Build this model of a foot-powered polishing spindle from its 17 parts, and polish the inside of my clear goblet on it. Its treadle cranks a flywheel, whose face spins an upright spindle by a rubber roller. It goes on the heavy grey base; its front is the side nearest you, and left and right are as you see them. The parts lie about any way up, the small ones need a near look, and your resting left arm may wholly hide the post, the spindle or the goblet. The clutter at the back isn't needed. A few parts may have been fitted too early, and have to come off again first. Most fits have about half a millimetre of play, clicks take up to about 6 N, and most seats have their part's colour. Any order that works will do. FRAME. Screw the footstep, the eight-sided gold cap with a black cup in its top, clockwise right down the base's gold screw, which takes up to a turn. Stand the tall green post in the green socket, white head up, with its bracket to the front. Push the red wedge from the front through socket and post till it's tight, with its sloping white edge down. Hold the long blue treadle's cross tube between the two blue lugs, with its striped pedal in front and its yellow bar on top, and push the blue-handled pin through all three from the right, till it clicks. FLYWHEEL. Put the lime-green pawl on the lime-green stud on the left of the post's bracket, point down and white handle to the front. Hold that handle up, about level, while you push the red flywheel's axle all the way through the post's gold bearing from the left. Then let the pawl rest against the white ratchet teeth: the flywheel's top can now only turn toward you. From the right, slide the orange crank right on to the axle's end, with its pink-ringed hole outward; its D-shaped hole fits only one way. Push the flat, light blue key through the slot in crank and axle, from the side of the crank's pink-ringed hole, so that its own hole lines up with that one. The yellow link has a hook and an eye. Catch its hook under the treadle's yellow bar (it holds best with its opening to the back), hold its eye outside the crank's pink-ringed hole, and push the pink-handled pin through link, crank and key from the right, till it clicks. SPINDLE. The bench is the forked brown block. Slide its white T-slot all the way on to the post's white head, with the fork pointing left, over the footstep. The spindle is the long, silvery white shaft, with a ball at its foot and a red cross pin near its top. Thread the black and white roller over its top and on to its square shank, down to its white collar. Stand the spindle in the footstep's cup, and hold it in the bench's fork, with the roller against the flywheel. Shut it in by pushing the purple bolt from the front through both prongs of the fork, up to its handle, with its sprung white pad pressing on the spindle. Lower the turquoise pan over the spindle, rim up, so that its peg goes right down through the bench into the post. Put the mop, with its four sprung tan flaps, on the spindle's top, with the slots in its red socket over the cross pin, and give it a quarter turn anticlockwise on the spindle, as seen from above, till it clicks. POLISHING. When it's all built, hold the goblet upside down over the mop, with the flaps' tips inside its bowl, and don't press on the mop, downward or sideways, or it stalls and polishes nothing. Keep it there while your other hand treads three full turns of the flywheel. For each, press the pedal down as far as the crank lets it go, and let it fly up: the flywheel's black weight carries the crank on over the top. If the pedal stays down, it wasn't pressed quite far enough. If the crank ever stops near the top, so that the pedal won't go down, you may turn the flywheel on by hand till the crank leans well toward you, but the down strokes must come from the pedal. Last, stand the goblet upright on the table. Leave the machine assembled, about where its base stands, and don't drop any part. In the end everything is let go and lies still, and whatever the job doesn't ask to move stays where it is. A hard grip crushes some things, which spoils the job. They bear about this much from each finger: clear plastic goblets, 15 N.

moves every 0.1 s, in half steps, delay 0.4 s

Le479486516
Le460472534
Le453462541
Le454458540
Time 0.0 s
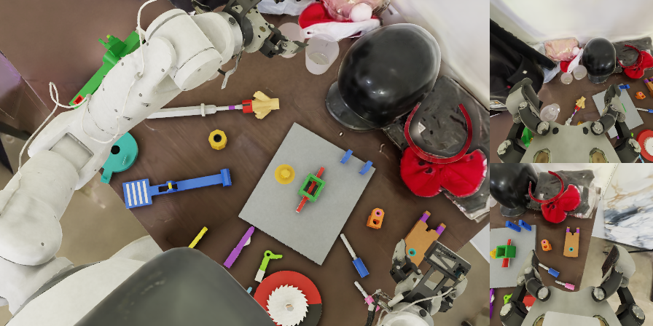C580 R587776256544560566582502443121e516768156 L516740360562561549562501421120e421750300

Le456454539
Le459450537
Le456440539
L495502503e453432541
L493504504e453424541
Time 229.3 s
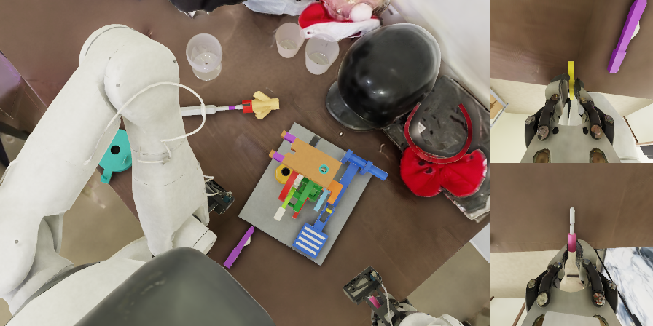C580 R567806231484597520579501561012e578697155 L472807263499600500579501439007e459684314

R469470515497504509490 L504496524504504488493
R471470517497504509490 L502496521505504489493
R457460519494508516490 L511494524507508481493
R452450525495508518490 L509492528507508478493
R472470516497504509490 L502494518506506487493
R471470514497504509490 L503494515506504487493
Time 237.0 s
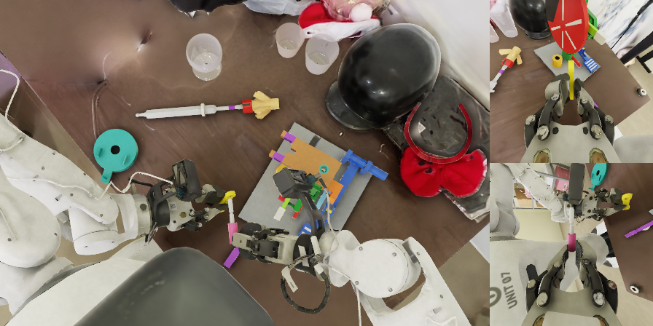C580 R494737262416551518553585508012e578684181 L491779282592535520528481406007e380716311

L517434496519508468493
L513434498519508471493
L510440501515506476493
L507450503512504478493
L502460503509504482493
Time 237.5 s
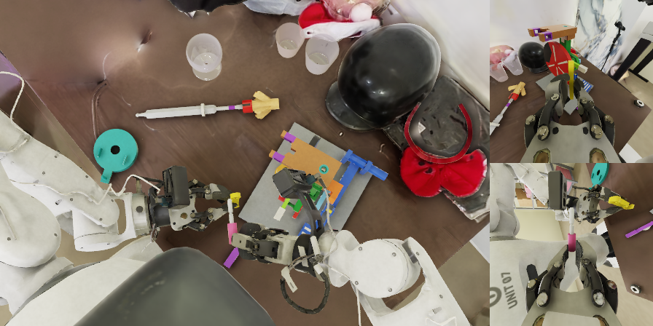C580 R494736262416551518552585508012e578684181 L496763281599503516517491402007e381718311

L499470503508504487493
L498474504508502490493
L499480506506502491494
L499484503504502492494
L499484503503500493493
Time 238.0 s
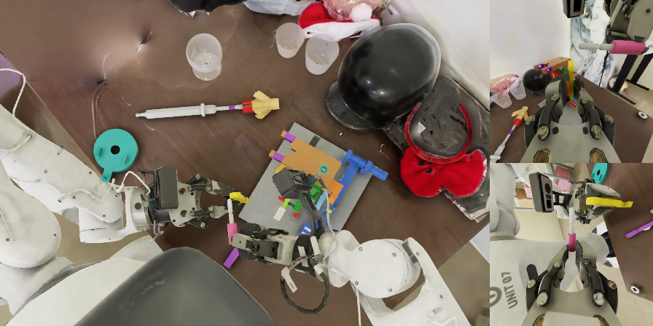C580 R494736262416551518552585508012e578684181 L497750280598482511511499401007e382717312

L499484503503500493493
L499484503504502492494
L499486503506502494494
L499492503
L499496503
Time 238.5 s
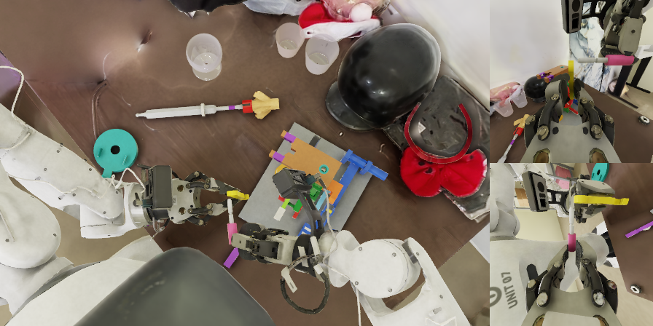C580 R494736262416551518552585508012e578684181 L497745281596475509509502400007e381717312

hold
hold
hold
R502504503500502500490
R503506508503506501490
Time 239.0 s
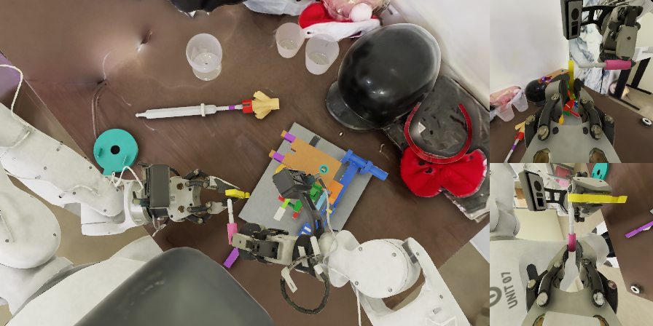C580 R494736262416551518552585508012e578684181 L497743281596472507509504400007e381716312

R502506506
R500506500
R499504503
R500502507
R501502512
R501502512
R500502507
